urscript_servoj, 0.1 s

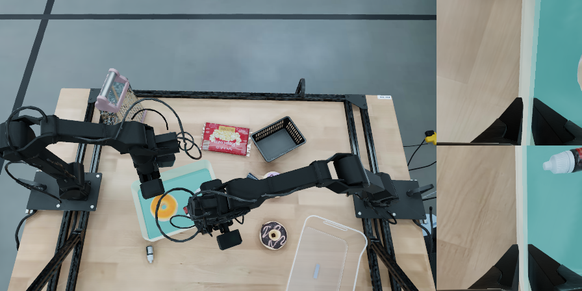R joints 13 130 107 -53 3 -10, -84 33 56, 0 25 -97, 94 34 9, 4. L joints 15 85 50 -56 6 -6, 36 233 59, -11 -1 -99, -93 -34 11, 5. Camera -292 20 1024, 42 1 -91, 2 -100 0
servoj([0.2193, 2.2664, 1.8757, -0.9189, 0.0553, -0.1799]) # right
rq_move(241) # right
servoj([0.2575, 1.4824, 0.8766, -0.9740, 0.1091, -0.1071]) # left
rq_move(240) # left

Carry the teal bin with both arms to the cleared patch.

servoj([0.2190, 2.2618, 1.8820, -0.9293, 0.0570, -0.1823]) # right
rq_move(255) # right
servoj([0.2584, 1.4748, 0.8812, -0.9870, 0.1097, -0.1056]) # left
rq_move(255) # left
